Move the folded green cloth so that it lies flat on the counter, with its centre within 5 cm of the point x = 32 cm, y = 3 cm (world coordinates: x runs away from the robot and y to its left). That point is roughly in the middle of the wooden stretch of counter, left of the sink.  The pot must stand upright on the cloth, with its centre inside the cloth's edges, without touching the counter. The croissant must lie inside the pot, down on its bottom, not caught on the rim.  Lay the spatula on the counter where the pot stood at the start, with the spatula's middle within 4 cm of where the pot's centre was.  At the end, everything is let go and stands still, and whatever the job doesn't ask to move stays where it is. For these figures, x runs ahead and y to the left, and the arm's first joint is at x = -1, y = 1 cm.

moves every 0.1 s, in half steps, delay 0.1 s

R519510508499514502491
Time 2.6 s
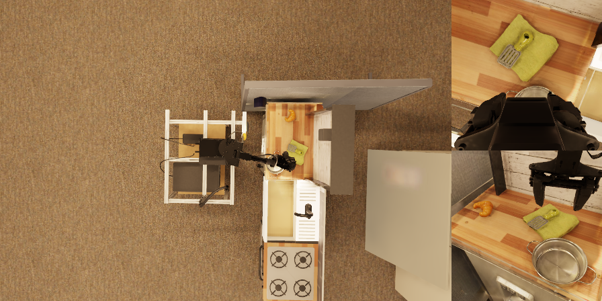C592 R566978227512599509471494596050

R535522515499530506490
R548530521498534508494
R551530523496536507500
R552532522496536507500
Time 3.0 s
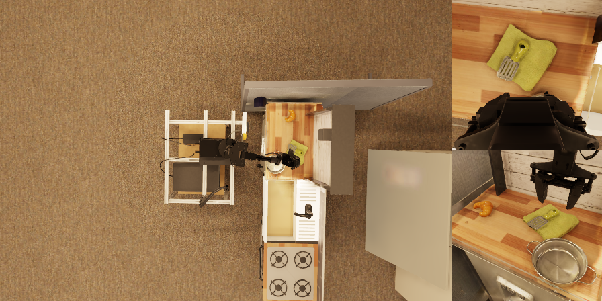C592 R573982231509599506496494600040

R551532523498534508500
R546536520498536508500
R538540518496536507500
R521526511497520505500
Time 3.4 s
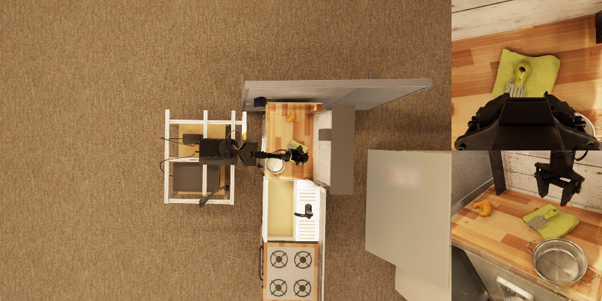C592 R581989235505600503522496597040

R517526507498518504500
R516528504498526504500
R516530504498524504500
R510526503498518504500
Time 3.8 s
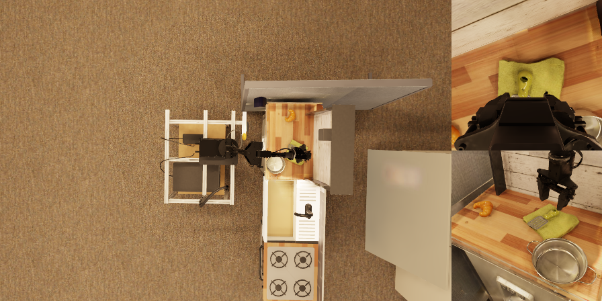C592 R583993235503600502535497594040

R508520502498514504500
R506516501497514501500
R506516501497514501500
R505516503499512502500
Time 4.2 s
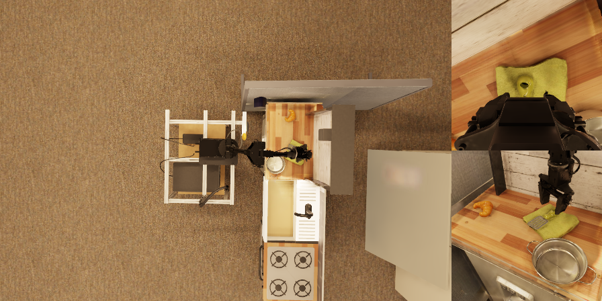C592 R584996236501600501544499590040

R504520500498512504500
R504514500499508502500
R504508500
R506502501
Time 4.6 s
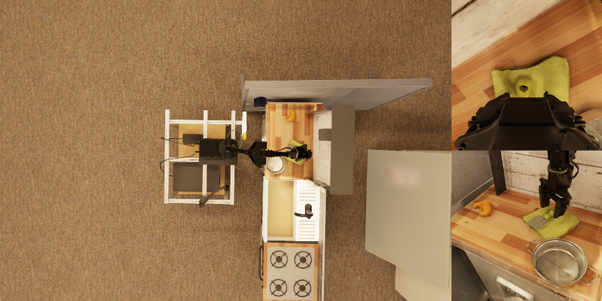C592 R584999236499600501549500587040

R506502501
R504502500
R504502500
hold
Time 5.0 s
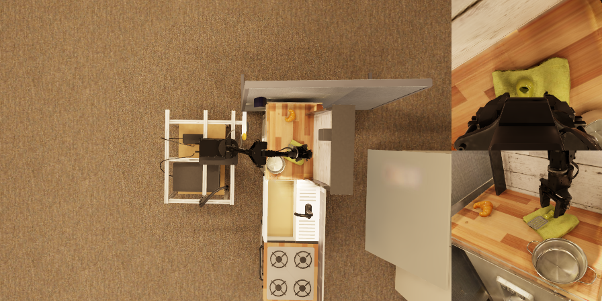C592 R584999236499600501550500587040

hold
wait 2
R496514500
R493530501
R488536500
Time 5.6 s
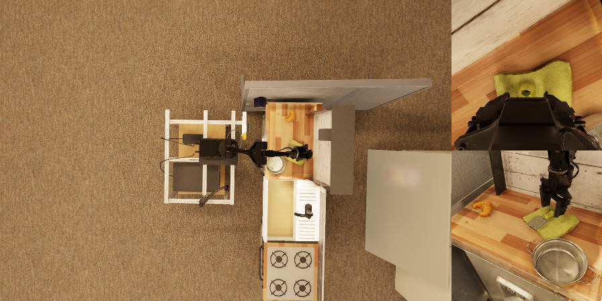C592 R585999236501600500550499587040

R487536502
R480522516
R476510528
R474510531
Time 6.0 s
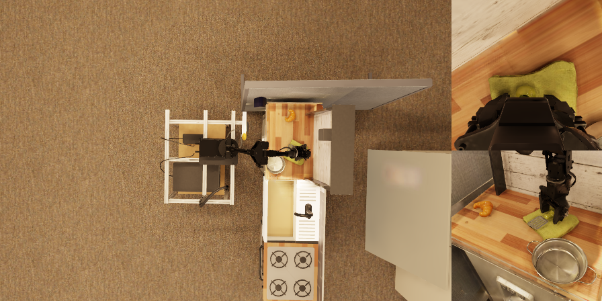C592 R584999237503600500551499586040

R473510533
R474510527
R476510523
R478510520
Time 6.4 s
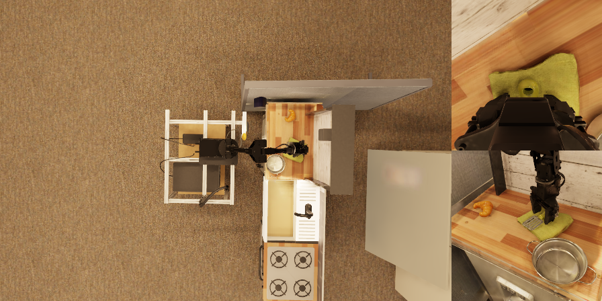C592 R581999241503600499550499587040

R479510518
R478510520
R478510520
R480510516
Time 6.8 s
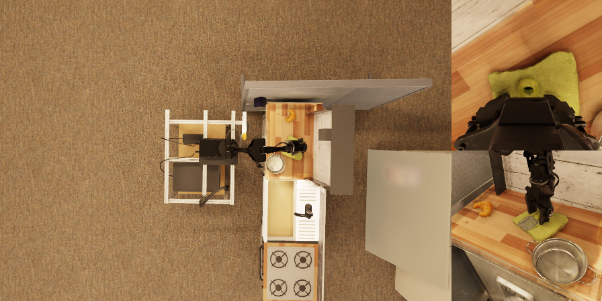C592 R580999244503600499550499587040

R483510511
R485510508
R485510506
R487508507
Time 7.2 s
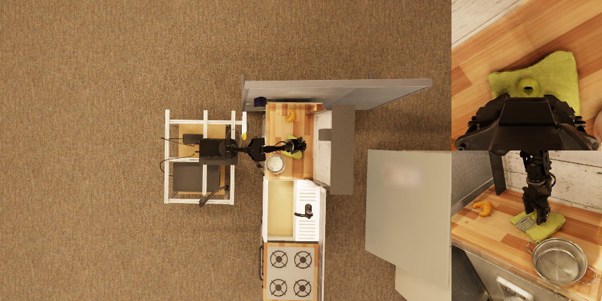C592 R579999245503600499549499587040

R487508507
R489508503
R492508502
R493506501
R495504502
R495504502
R497504501
R497504501
R496504500
R497504501
R497504501
R497504501
R497504501
R497504501
R497504501
hold
R497490501
R497474501
R497478501500502500494
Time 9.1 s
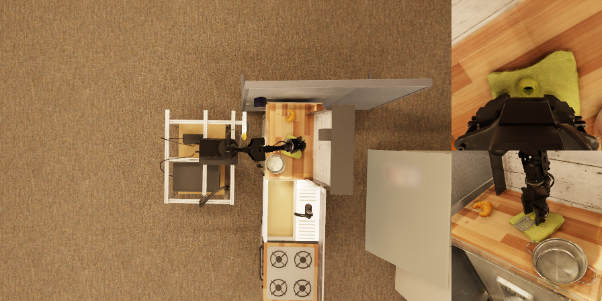C592 R577999246500600500549500587040

R505484496499502497494
R512484495498500495488
R513484493500500496488
R513484493500500496488
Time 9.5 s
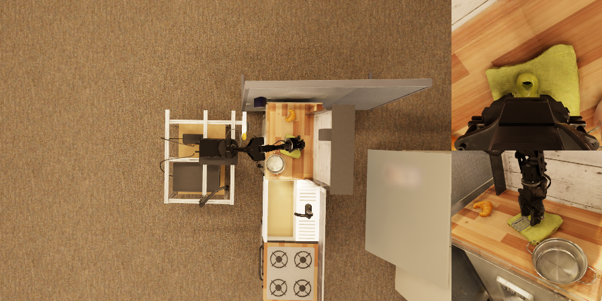C592 R576999246499600500550501587030

R513484493498500495488
R511488492498500495494
R507492495500500496494
R506468497502500496494
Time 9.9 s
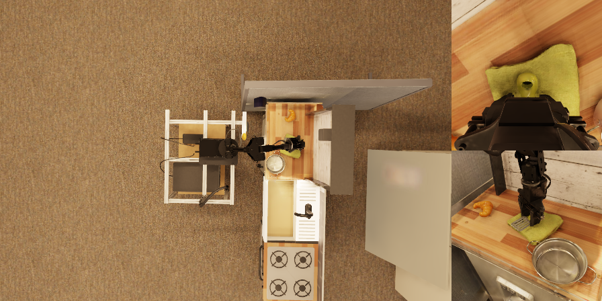C592 R576999246498600500550501587030

R505446498499500497504
R505458498
R505482498
hold
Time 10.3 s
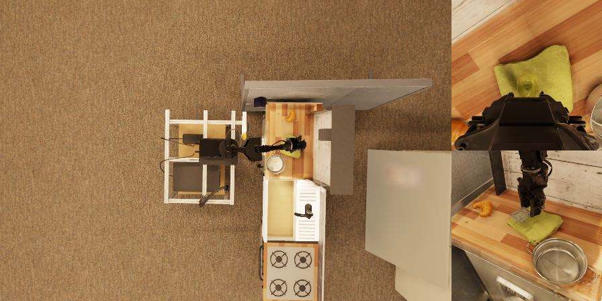C592 R576997246500600500550500587030

hold
R479500518500510500500
R457502538500522500500
R444504549500524500500
R445504554499520497500
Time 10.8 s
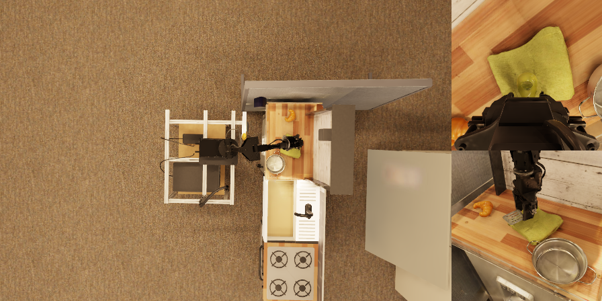C592 R569997251498600500562502579030

R448504549499520497500
R452508547502518496500
R461512538501516498500
R467512532501514498500
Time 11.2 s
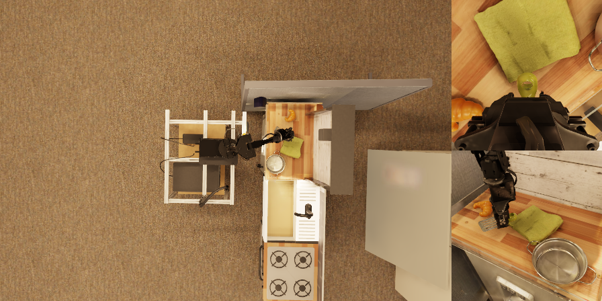C592 R560999259498600499574502568030

R475510525499510497500
R484514516
R495518509
R498520504
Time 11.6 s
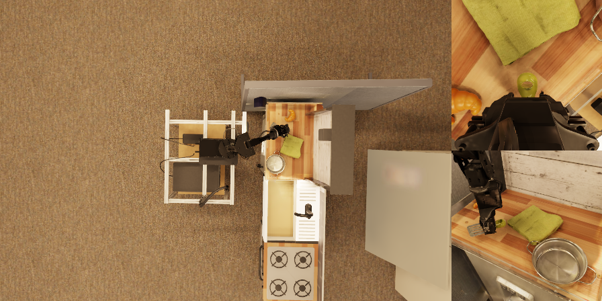C592 R557999263500600500577500564030

R498518504
R495522502
R496520503
R496518503
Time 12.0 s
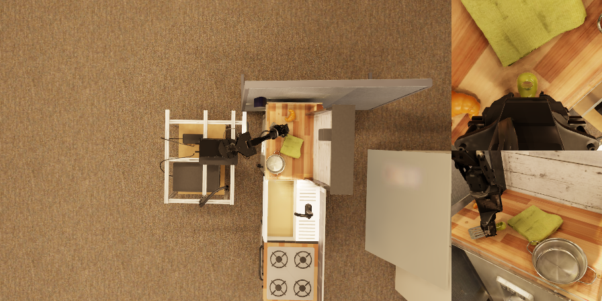C592 R557999263500600500577500564030

R498514504500500500514
R499510502500500500506
R499506502
R499504502
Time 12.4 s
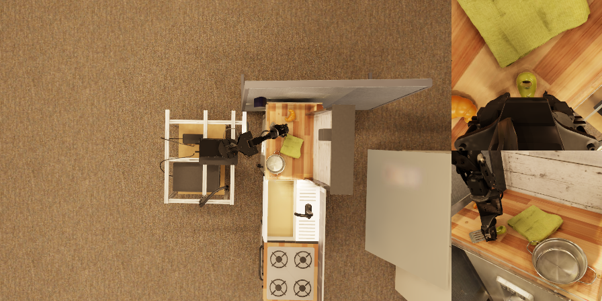C592 R556999263500600500577501564037

R499504502
R499504502
hold
hold
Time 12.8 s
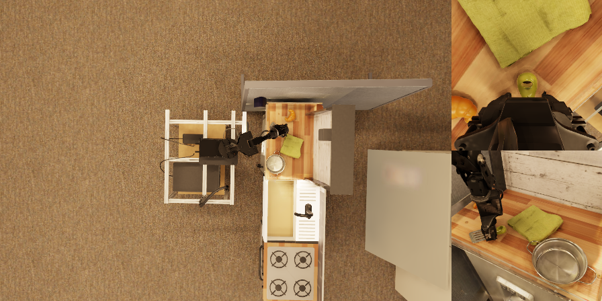C592 R556999263500600500577500564036

hold
hold
R501470498
R503438495
R510428457499508502495
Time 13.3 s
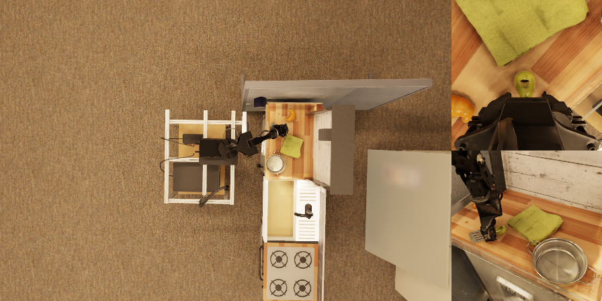C592 R555999263498600499577502564036

R525428425499518502495
R525458409497522505500
R525480413495520504500
R518492417494518506500
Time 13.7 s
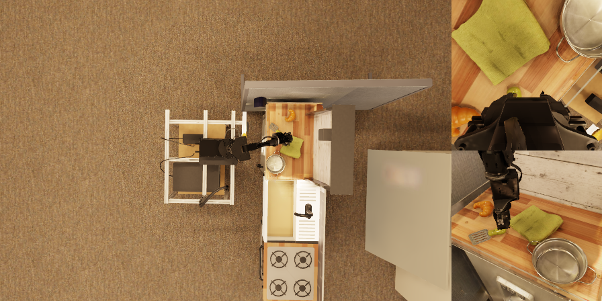C592 R559993250495600498584505554032

R514494441497512505500
R512498440497512505500
R512498436496512507500
R512498432496514507500
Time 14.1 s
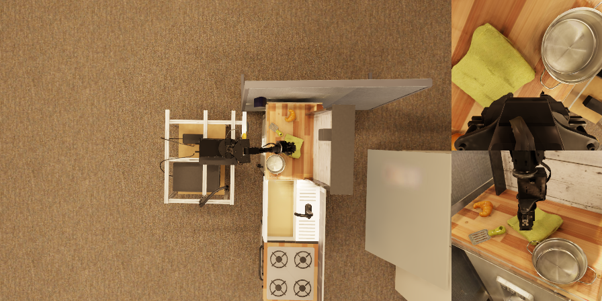C592 R562992238492600496588509547032

R511496442497512505500
R506496460498508504500
R504504468498506504500
R504508472498506504500
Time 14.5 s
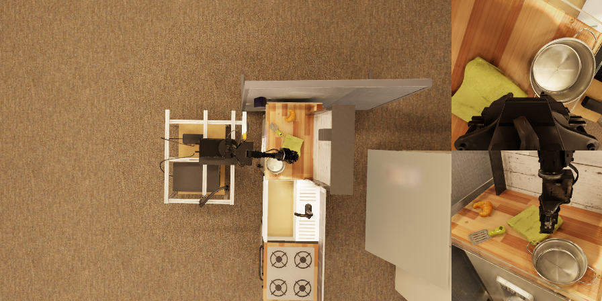C592 R564992231490599496590511541032

R503510474498506504500
R502508476498506504500
R503506479498506504500
R503506479498506504500
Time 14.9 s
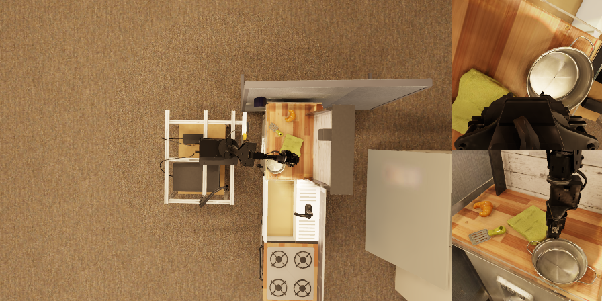C592 R564995228487599495591514538032

R503506479499506502500
R502506480499506502500
R502500483
R501498489
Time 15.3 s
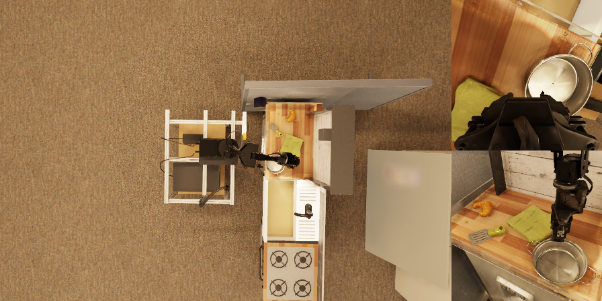C592 R564996226486599495592515536032

R502496492
R500498491
R500498491
R499498493
R501498494
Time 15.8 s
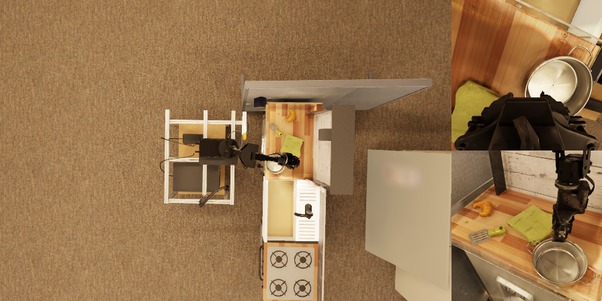C592 R564996225486599495592515535032

hold
hold
hold
hold
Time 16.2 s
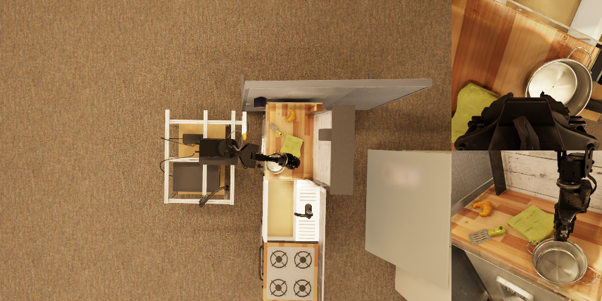C592 R565996224486599495593515535032

hold
R493520501
R487538500
R486546501
R486544501
R493526501
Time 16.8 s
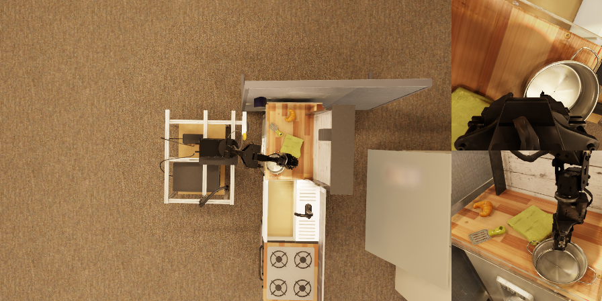C592 R563999224486599495592515535032

R496510500500500500469
R500504500498500499469
R500502500498500499483
hold
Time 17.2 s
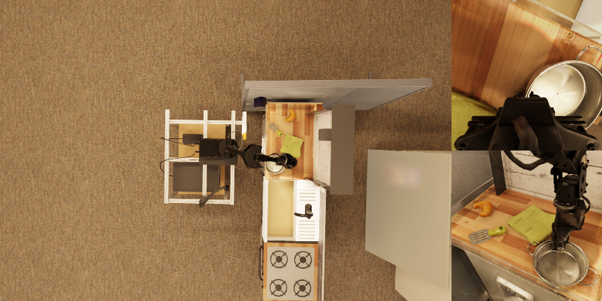C592 R562999224485599494592516535006

hold
hold
R499470502
R499438502
R500448500
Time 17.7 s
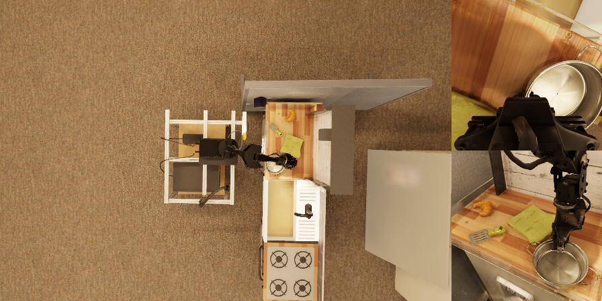C592 R562999224485599494592516535006

R501474503
R501492503
R504492502
R501494503
R501494503
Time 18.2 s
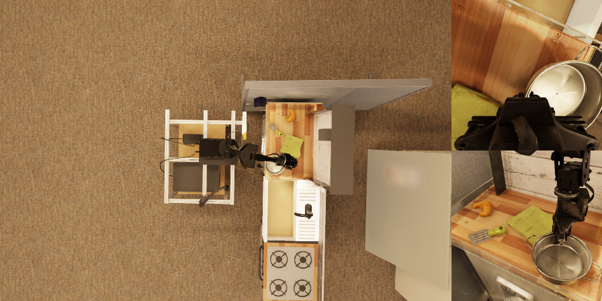C592 R562998224485599494592516534006

R502494501
R502494501
R503496499
hold
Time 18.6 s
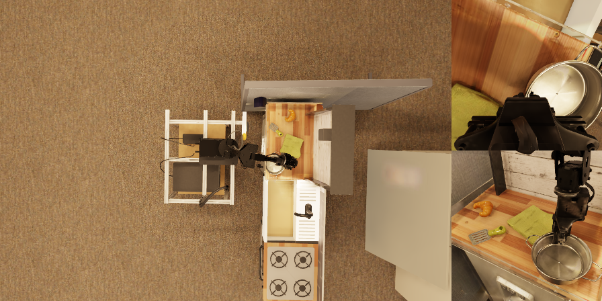C592 R561997224484599494592517534006

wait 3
R513486514
R524470527
R541482543
R549496556
